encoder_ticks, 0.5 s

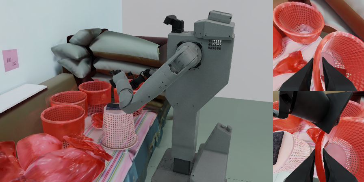R joints -6 -42 34 128 -69 -41 -51, 507 -122 342, 77 19 -62, 22 -98 -2, 21. L joints 44 19 -60 -91 77 44 -26, 637 -156 338, 47 -59 -66, -61 -75 24, 26. Camera -275 1617 1016, 35 -87 -34, -93 -38 0
1976,1573,2430,3503,1262,1579,1468,21,2551,2268,1362,1018,2925,2551,1756,26

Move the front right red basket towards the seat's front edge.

2060,1572,2456,3552,1323,1622,1432,0,2531,2329,1306,929,2952,2505,1718,0
